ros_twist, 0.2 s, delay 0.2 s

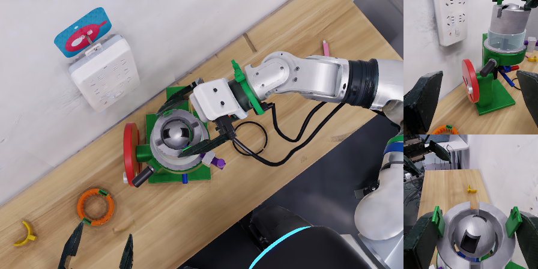R 283 -8 294, 17 93 -33, 99 -16 6, 63. L 226 167 244, 62 -78 -5, -78 -62 0, 69. Camera 127 59 1050, 17 -12 -98, -60 -80 0

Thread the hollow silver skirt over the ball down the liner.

right_twist: {linear: {x: -0.001, y: 0.005, z: 0.001}, angular: {x: 0.05, y: -0.02, z: 0.03}}
right_gripper: {position: 0.051}
left_twist: {linear: {x: 0.000, y: 0.000, z: 0.000}, angular: {x: 0.00, y: 0.00, z: 0.00}}
left_gripper: {position: 0.070}
